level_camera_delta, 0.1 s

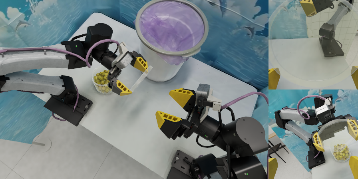R 95 433 145, -83 2 55, 50 43 75, 94. L 16 509 253, 80 17 -57, -58 -4 -82, 93. Camera 758, 1 92 40, 100 -1 0

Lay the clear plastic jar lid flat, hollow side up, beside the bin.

R500500500500500500501 L511476494494500483496
